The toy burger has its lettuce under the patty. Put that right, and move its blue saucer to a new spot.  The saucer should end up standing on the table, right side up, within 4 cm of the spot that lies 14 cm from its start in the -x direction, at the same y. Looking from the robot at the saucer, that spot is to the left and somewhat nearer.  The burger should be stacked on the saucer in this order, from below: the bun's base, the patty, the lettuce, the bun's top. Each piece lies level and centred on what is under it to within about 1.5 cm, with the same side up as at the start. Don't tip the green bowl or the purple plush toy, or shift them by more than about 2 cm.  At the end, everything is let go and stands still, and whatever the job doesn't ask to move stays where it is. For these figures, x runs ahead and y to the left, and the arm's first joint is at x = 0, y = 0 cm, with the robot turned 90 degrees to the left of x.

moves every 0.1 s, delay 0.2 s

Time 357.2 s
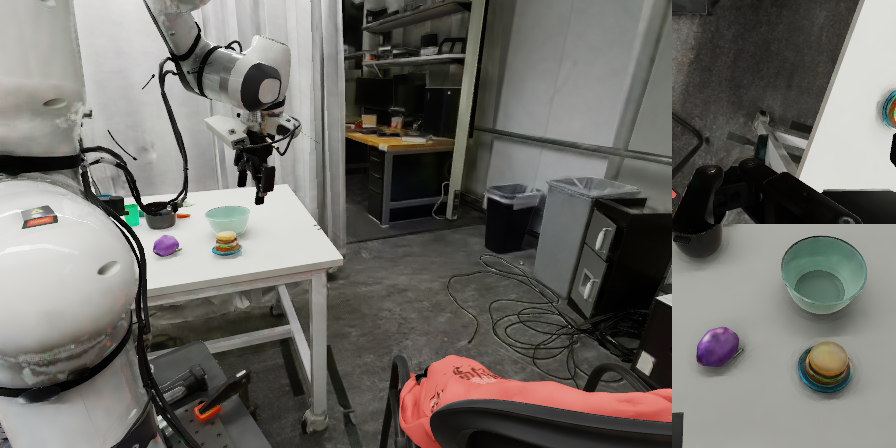C522 R446573471472594517443469577088e448460354

R472544586507504510500
R474544587506504509500
R475545587506504508500
R476546587505504506500
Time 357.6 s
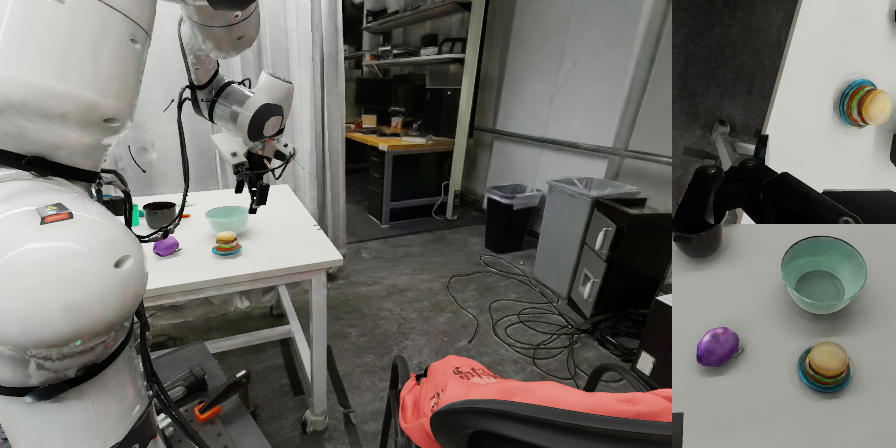C522 R438583490464590523449460576088e457471369

R476547587505504505500
R478545581503503503500
R481542575503503502500
R486536562
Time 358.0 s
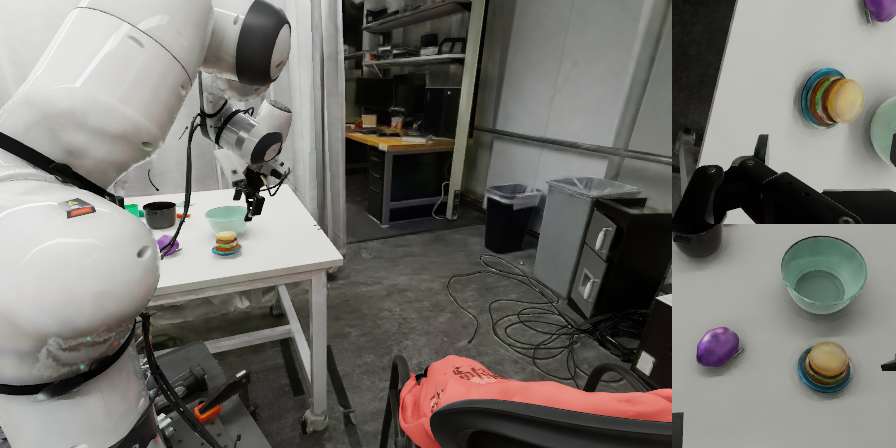C522 R429597513459587528453453575088e458491387

R489530551
R494521537
R497515529
R501508519
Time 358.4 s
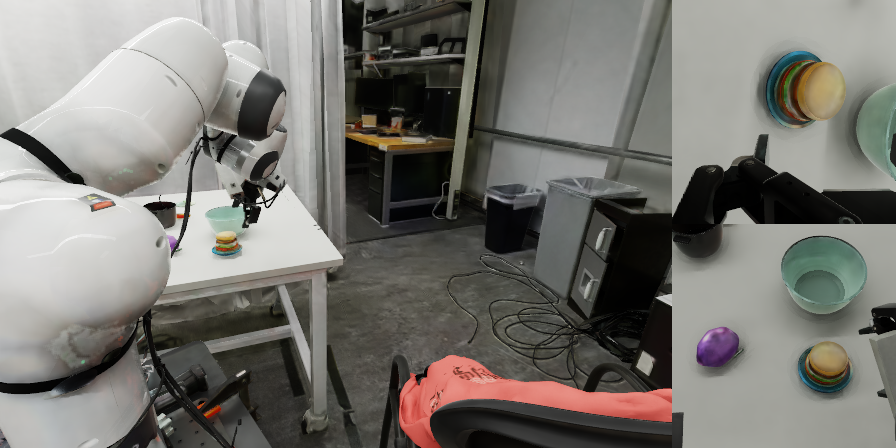C522 R424606526458585530455451575088e455506395

R503504513
R504501508
R504500505
R503500503
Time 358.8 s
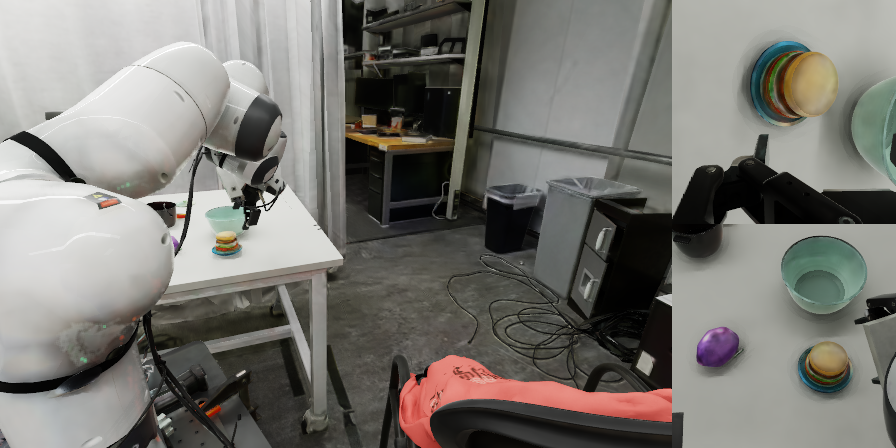C522 R424608529457585531455451574088e453512398

R503500502
R502501502
hold
hold
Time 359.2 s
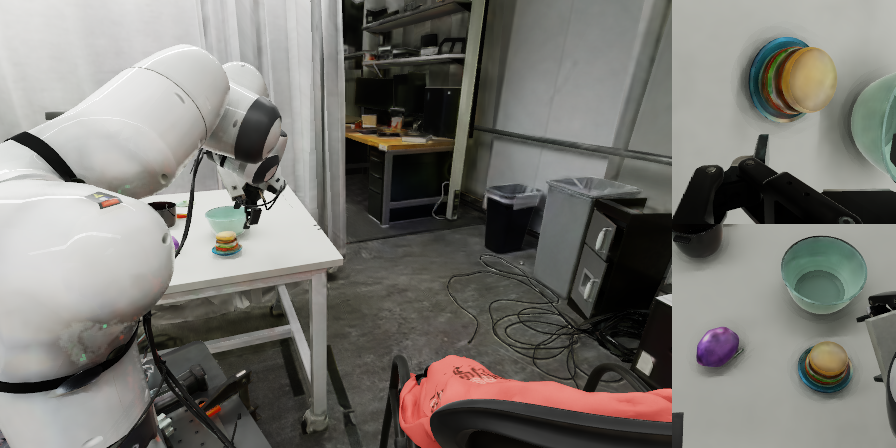C522 R425608530458586530455452575088e453512398

hold
hold
hold
hold
